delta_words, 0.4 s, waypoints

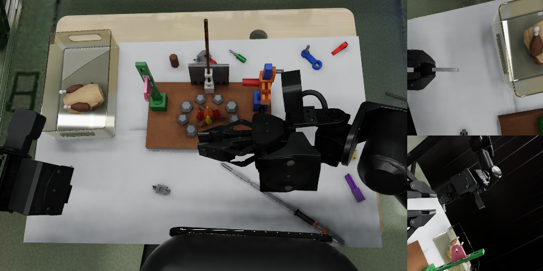R -32 598 164, -99 12 0, 6 46 89, 17. L -344 734 105, 14 99 7, 97 -12 -22, 12. Camera 821, -6 96 29, 100 6 0

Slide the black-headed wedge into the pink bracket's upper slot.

R right 81 up 59 away 24 tipaway 24 ccw 3 tipright 3 open 1 L right 106 up 52 away 26 tipaway 14 cw 22 tipright 14 close 12
